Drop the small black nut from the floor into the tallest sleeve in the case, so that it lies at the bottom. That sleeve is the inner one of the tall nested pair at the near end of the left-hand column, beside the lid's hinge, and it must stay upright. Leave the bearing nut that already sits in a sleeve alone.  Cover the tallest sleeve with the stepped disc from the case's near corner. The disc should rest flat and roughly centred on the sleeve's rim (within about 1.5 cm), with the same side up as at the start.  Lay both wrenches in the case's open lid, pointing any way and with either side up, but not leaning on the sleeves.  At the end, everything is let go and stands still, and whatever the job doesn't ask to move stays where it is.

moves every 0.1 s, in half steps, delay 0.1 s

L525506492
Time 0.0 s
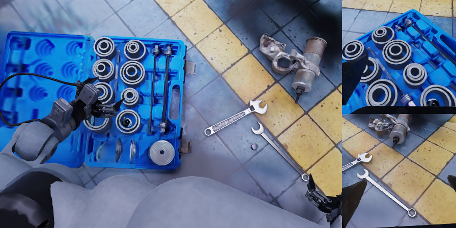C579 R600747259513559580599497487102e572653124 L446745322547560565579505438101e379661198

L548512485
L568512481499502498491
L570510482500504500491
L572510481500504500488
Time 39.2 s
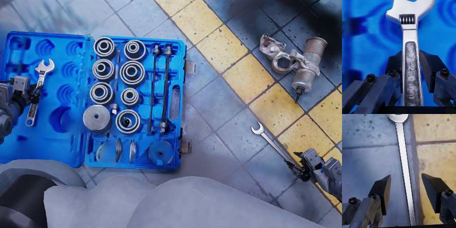C579 R588792274469585543578498563038e600677168 L372789337509578562599502483021e364654242

R498514505497494499500 L500508511
R495514504497492499500 L501508508
R495514504497492499500 L501508508
R496514506497494499500 L501508508
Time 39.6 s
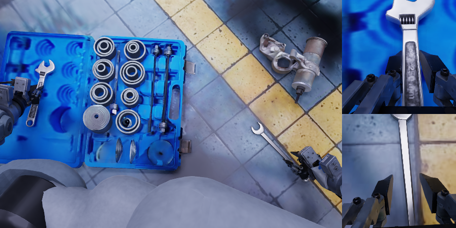C579 R588794275467586539575498566036e600678172 L371792337509578562599502483021e365657242

R498510505 L502502510
R499504503 L505496511504500498518
L506494510504500498518
L508494508504500498515
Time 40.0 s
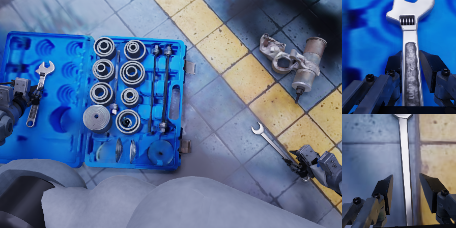C579 R588795275467586538574498567036e600679174 L371793338508577563599503483032e366658242

L506496504501500497506
L506498504
L506498504
L504496505
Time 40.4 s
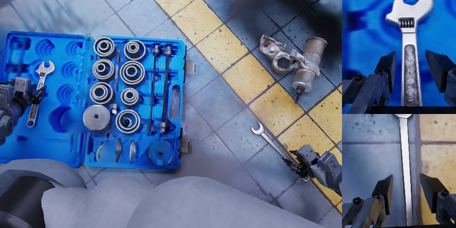C579 R587795275467586538574498567036e600680174 L371793338509577563599502484037e366657242

L506496504
L505496502
L505496502
L505498502
L505498502
L506496504
L506496504
L505498502
L505498502
L506496504
L506496504
L506498504
L505498502
R498516501 L506470504
R498530501 L505444502
R500532500498500501492 L506430504
R504524500498502501492 L513438501
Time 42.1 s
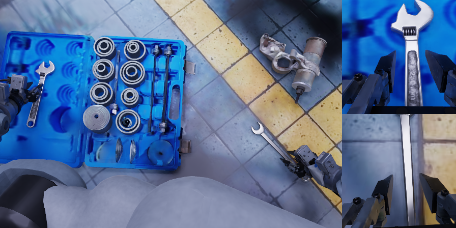C579 R587800275467586538574499568034e598681175 L370784339508577563599502484037e363650243

R505516502500502500494 L513450499
R502514499 L513460499
R502510499 L508472499
R501504502500500500472 L509476501
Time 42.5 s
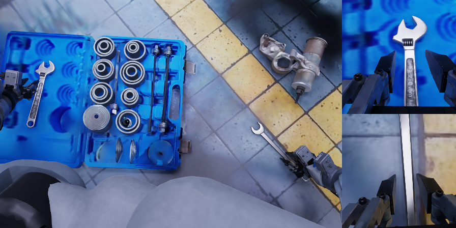C579 R587803275467586538574499567028e598683177 L370776338509577563599502484037e360641245

R501502502500500500472 L507476501
R501500502500500500483 L510478502
R500500500500500500487 L509482501e498488494
R500500500500500500487 L509482501e497488493
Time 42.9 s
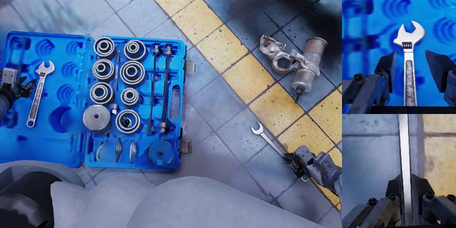C579 R587803276467586538574499567014e597683178 L371773338509577563599502484037e359636245

R500500500500500500487 L507482501
L506484500
L507488501
L507494501
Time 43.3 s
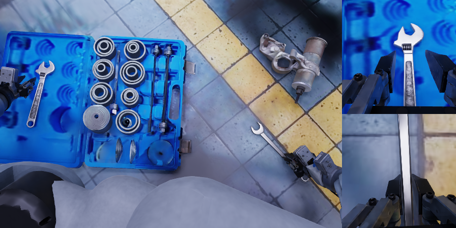C579 R587803276467586538574499567014e597683178 L370770338509577563599502484037e358634245

L507498501
L508498503
L508496503
L506496504
L507496501
L507498501
L508498503
L506496504
L506496504
L505498502
L505498502
L507498501
L526480500500510500500
L546464496500520500500
L568466496500526500500
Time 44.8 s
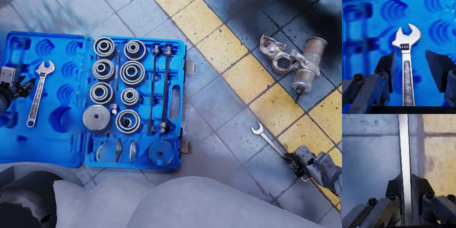C579 R587803276467586538574499567014e597683178 L374767338512578562597503478037e358631247

L579480491500526500500
L583486492500526500500
L582488494498524501500
L581490497497524499500
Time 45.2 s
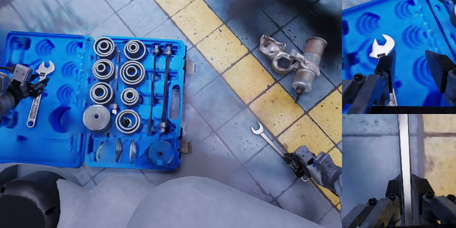C579 R587803276467586538574499567014e597683178 L388764336521579558592505461037e358626251

L583490496499526498500
L582492494500526500500e504496520
L583492492498524501500e505498522
L584490493497524499500
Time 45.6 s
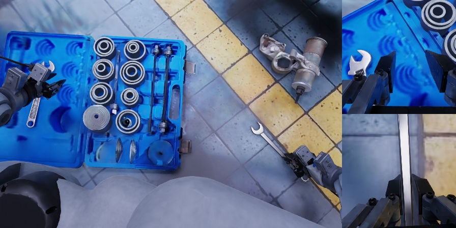C579 R587803276467586538574499567014e597683178 L403763335529580553583506445037e359624257

L585488497499526498500
L582490494499524498500
L582492490497524499500
R484476504 L580492489498526501500
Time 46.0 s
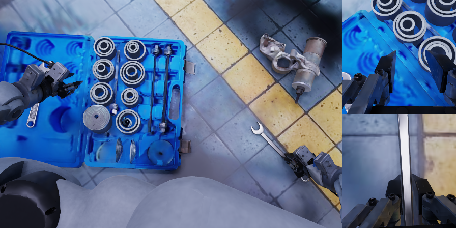C579 R587803276467586538574499567014e598682177 L418762334537581546573505431037e361622266

R470450510 L578490489500524500500
R471454514 L552494489499516498500
R473450518 L544496486497514499500e526482552
R469444515 L543498484497514499500
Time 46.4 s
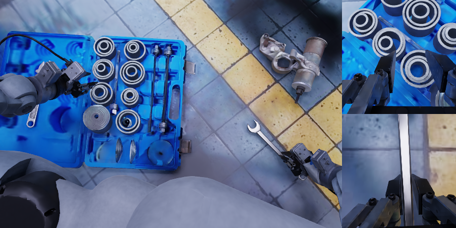C579 R582795276467587537574500567014e599680174 L428761332542581541563506423037e366618277

R461432521 L555494486497516499500
R473450518 L538496487497510499500
R474452515 L538496488499510498500
R469444513 L544496486498514501500
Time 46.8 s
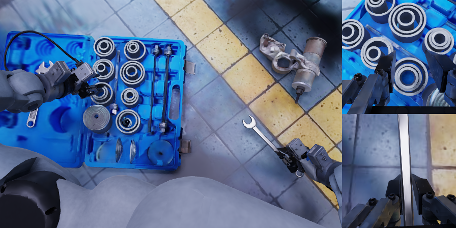C579 R576786278467587536574500567014e600678171 L435760331545582536556506418037e370616285

R459430521 L556492483498518501500
R473452518 L538494488499510498500
R470458517503496501490 L545494483499512498500
R460454514500496500490 L558496478497520499500
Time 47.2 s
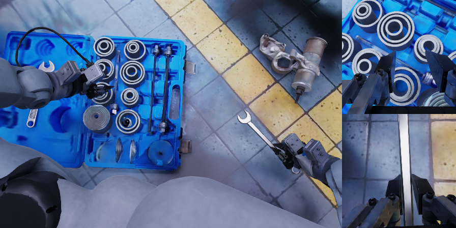C579 R570777281467587537574500568014e601677170 L442760329547582532548506413037e374615291

R464458517 L556492483497516499500
R458466519503492501490 L554494480497516499500
R448470520502488499490 L564494471497522499500
R433470526503484501490 L577490470498526501500
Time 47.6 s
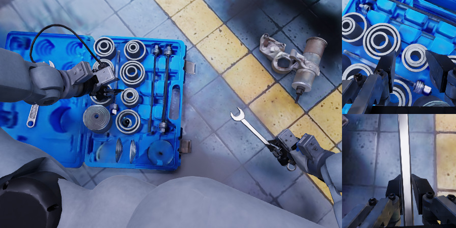C579 R561770283465587535570499572014e601678173 L453759326550583525536506407037e380614297

R429474527503482501490 L577492466496526502500
R433484526503480501490 L578490463496526500500e533500532
R431488526501478502490 L575490462497526499500e532502530
R433492526500478500490 L573490461497524499500
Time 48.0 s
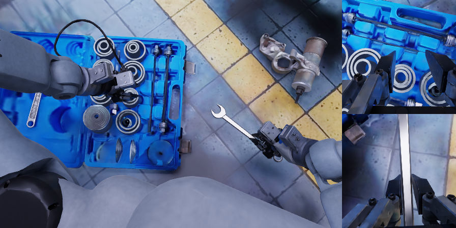C579 R547767287460587530559500581014e600681181 L467757321552584514518506402037e388613305

R433492528502480499490 L574492459496524500500
R433494526501480502490 L572492459496524500500
R432496524501480502490 L571492458496526500500
R435494527502480499490 L571492458496526502505
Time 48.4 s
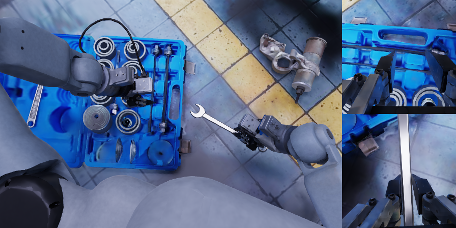C579 R534767292456587524546499589014e598685191 L480756314552585504501504400037e397612312

R434494523500480500490 L569490458498524501505
R459494517500488500490 L546492470497514499500e526504515
R469496515502490499490 L538494471496514500500
R467498514500488500490e479514528 L540496471496516500500
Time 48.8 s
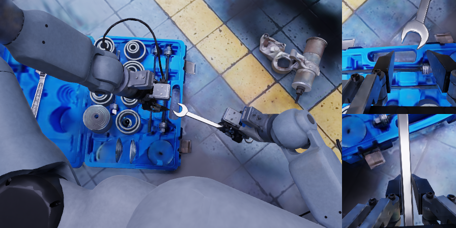C579 R525767295454587519537499593014e595688200 L489755309551586497489503401040e405612317

R459494515501488502490e475516530 L544494475497514499500
R473494513501492502490 L527498482498510501500
R481496512503494501490 L523498482497508499500
R480496510500494500490 L522496485497506499500
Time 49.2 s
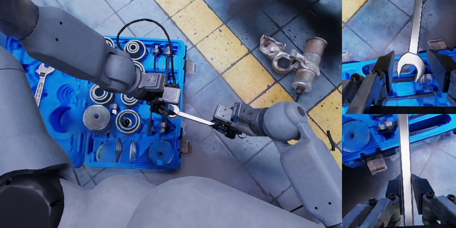C579 R519766297452587516530499595014e592690205 L496755306551586493481503402040e410612319

R479496507500494500490 L520496485497506499500
R484496509e484510509 L518496486497506499500
R488498507500496500490e483510505 L516498487498506501500
R485496506 L518498486498506501500
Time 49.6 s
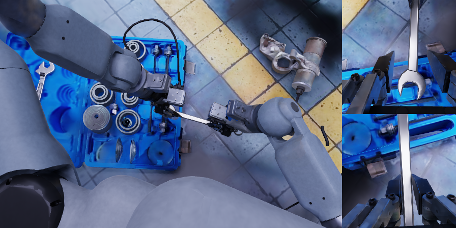C579 R515766297452587513526500596014e590691208 L499754305550586491477503403040e413612320

R487494510501496502490 L518498486497506499500
R490494508 L512498488
R496496506 L507500491
L504498490
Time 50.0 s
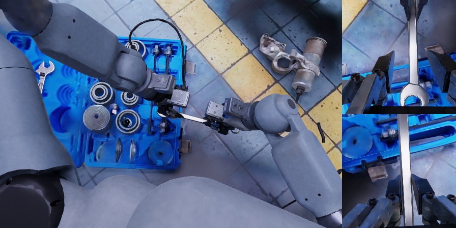C579 R513766298451587513525500597014e588692209 L501754304550586489474503403040e415612321

R499496503 L502498490
R499496503 L503498492
R499496503 L503498492
R499496503 L503498492
R499496503 L503498492
R499496503 L503498492
L503498492
L502500495
L502500495
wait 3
L507518495500500500494
L512532493500500500494
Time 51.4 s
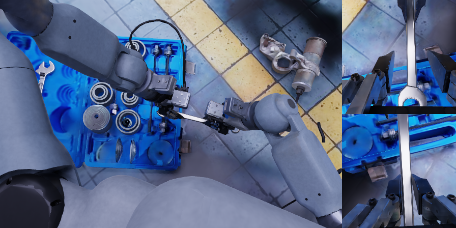C579 R513766299451586513525499597014e588692209 L502755302550586488474502403040e416614321

L512534497500500500495
L508522503
L506518504503498501492
L506518504503498501492
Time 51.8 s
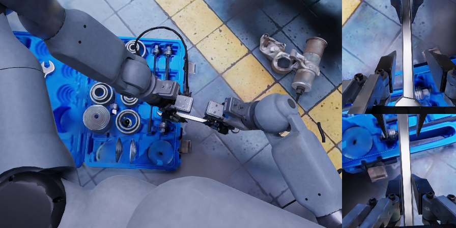C579 R513766299451586513525499597014e588692209 L504760301550586488474502403034e420618323

L505518502500500500494
L504516505
L504516505
L505514502e524506505
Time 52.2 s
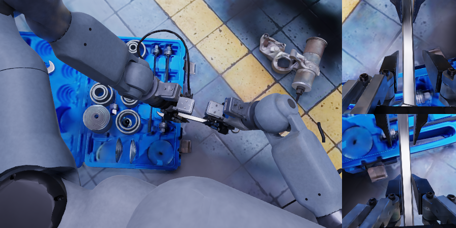C579 R513766299451586513525499597014e588692209 L505763300550586488474501403030e422620323

L506514504e526504506
L500510504503500501471
L497506508503500501471
L495504504501500502482
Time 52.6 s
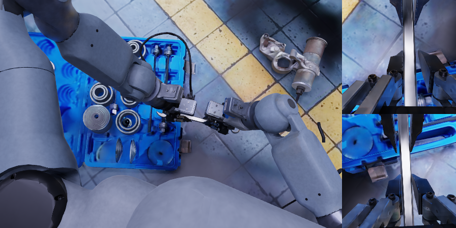C579 R513765298451586513524500597014e588692209 L506764300550586488474502403015e425621324

L494504502501500502486
L494504502501500502486
L494504502501500502486
L494504502
L494504502
L494502502
L494502502
L496502502
L496502502
L496502502
L496502500
L496502502
L496502502
L496502500
L496502500
L496502502
R500500500500500500532 L496502502
R500500500500500500532 L496502500
R500502500500500500526
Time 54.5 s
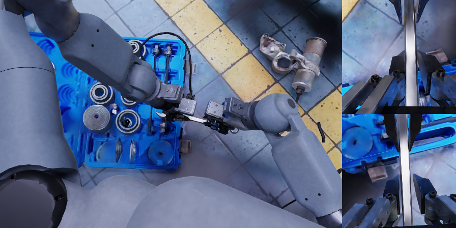C579 R513765299451586513525499597037e588692209 L505765300549587489474502403015e426621324

R500504496500500500509 L507496501
R500504496 L508496503
R500504494 L507496501
R500506496 L507496501
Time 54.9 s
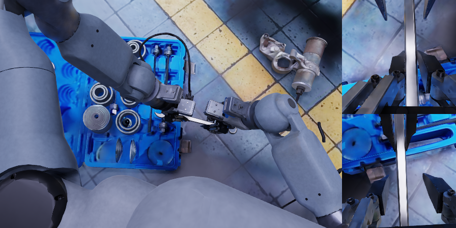C579 R513765299451586514524498597045e589691209 L505766300549587489474502403015e425621324

R502506495 L507494501
R516480491 L484494509
R530452488 L460496514
R527458493 L465496515
R526458494 L472494511
R531450485 L473492513
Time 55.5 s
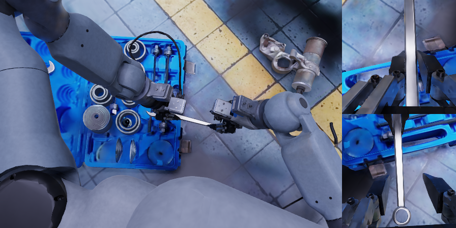C579 R517756297451586513524499597045e594689208 L497766302549587488474502403015e421620323

R540438492 L463494515
R526456496 L477494512
R526460494 L467494514501496497490
R530450488 L449494513
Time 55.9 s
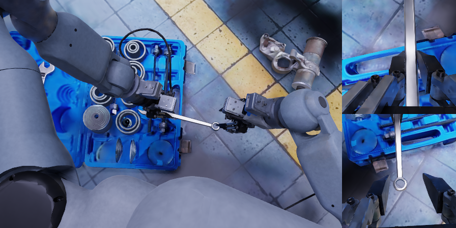C579 R523746296451586513524499597045e599685206 L490766304549586489475502403015e415618321

R526466496 L433496510499496498490
R508490499e521480504 L437494509499494498490
R500504494e518482506 L436494513501494497490
R504506494 L436494512501494497490
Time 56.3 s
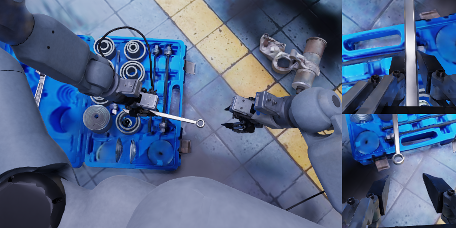C579 R526741296451586514525498597045e602682206 L475766304550586490478501403015e406616317

R501506493 L434496512502490499490
R501506493 L436496513502486499490
R501506493 L436494513501480497490
R500506494 L437494515501474497490
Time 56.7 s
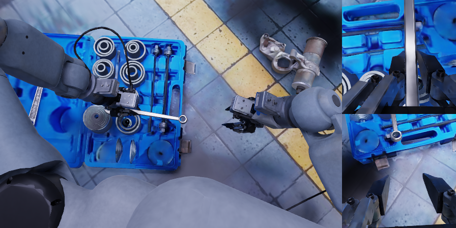C579 R526741296451586514524498597045e603680206 L461766306550586494487501401015e396615311

R500506494e513488505 L437496515501466497490
R500504496e513486505 L441496514501462497490
R506504498 L449494508501462497490
R501504497 L456492508501462497490e434504434
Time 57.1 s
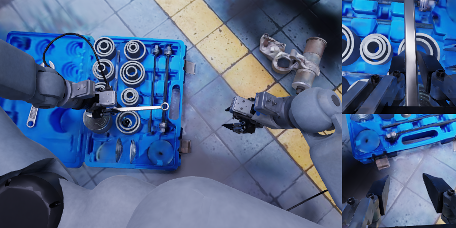C579 R526741296451586514524498597045e604679207 L447766308549587508513501401015e383614301

R501504497 L462492507501462497490e438506433
R501504497 L465494510503460497490
R501504497 L470492510503460497490
R501502497 L470494506501460497490
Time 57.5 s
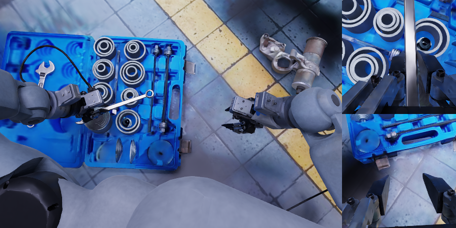C579 R526741296451586514524498597045e605679207 L437766309545587522541502409015e373616289

Re510490504 L473494507501462497490
Re510488504 L476492510503462497490
L476492510503462497490
L475494508503462497490
